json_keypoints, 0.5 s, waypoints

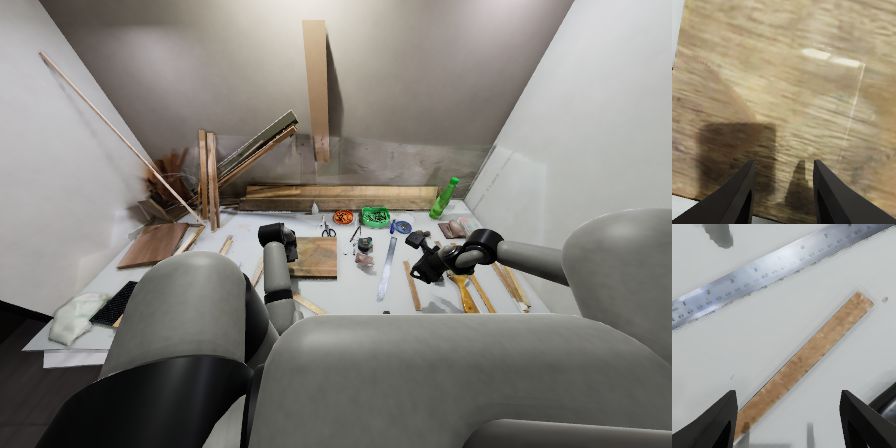R 394 -214 116, 30 23 -93, 68 -73 5, 54. L 472 256 66, 32 10 -94, 25 -97 -1, 31. Base. Camera 63 61 677, 70 0 -72, 0 -100 0
{"right": {"points": [357.5, -240.8, 227.6, 368.5, -186.7, 114.8, 419.2, -240.9, 118.1]}, "left": {"points": [433.3, 243.8, 178.9, 478.4, 231.0, 65.6, 465.8, 280.0, 66.3]}, "base": [0.0, 0.0, 0.000]}

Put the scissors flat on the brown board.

{"right": {"points": [371.4, -246.2, 231.6, 397.5, -186.6, 123.8, 439.9, -250.4, 126.0]}, "left": {"points": [433.2, 243.8, 178.9, 478.5, 231.0, 65.6, 465.7, 280.2, 66.3]}, "base": [0.0, 0.0, 0.001]}
